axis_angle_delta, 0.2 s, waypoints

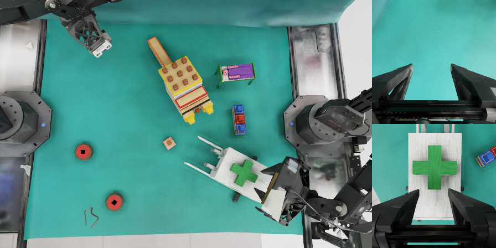R -174 -243 168, 23 44 -87, 89 -46 0, 43. L 201 189 198, 14 -18 -97, -80 -60 0, 56. Camera -145 -12 826, 18 -5 -98, 0 -100 5

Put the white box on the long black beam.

right position: 0.3 0.7 -1.4; rotation: -0.51 -0.64 0.57 0.7; gripper: 4.2
left position: -6.5 2.5 -1.7; rotation: 0.11 0.33 -0.94 4.0; gripper: 6.5
